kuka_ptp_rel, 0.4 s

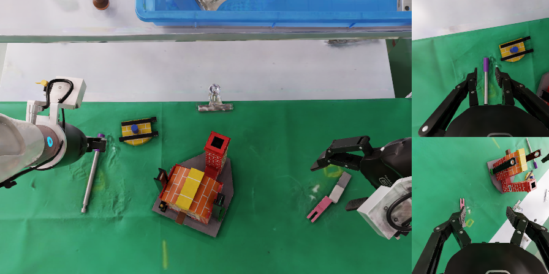R joints 122 -45 -86 58 -65 -87 -38, 414 -186 198, 1 46 -89, 62 69 36, 83. L joints -128 59 131 -81 96 39 -141, 525 245 66, 35 -4 -94, -11 -99 0, 38. Camera 249 10 891, 33 1 -94, 2 -100 0

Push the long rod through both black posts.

R: PTP_REL {A1 -0.03, A2 -0.01, A3 0.00, A4 -0.16, A5 0.04, A6 -0.04, A7 -0.17}
R: GRIP(83.8)
L: PTP_REL {A1 3.95, A2 1.42, A3 -0.83, A4 5.22, A5 -1.22, A6 -1.86, A7 3.59}
